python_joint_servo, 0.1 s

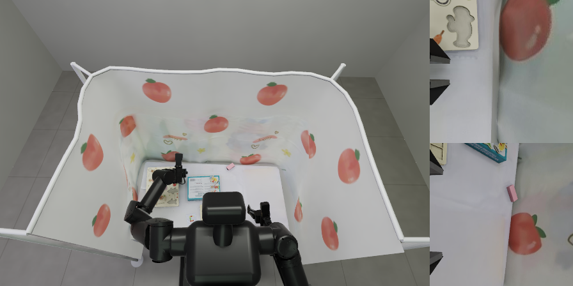R joints 58 -18 -2 -141 -15 26 -5, 251 -229 146, 80 12 -59, 14 -99 -1, 86. L joints -23 36 -34 -89 77 52 43, 501 239 77, 48 -1 -88, -2 -100 0, 20. Camera -112 40 1499, 51 -2 -86, -1 -100 1
right.servo_j([1.020, -0.309, -0.027, -2.452, -0.256, 0.446, -0.082])
right.gripper.move(0.086)
left.servo_j([-0.407, 0.625, -0.594, -1.546, 1.345, 0.912, 0.747])
left.gripper.move(0.020)

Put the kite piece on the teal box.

left.servo_j([-0.390, 0.648, -0.540, -1.506, 1.321, 0.907, 0.713])
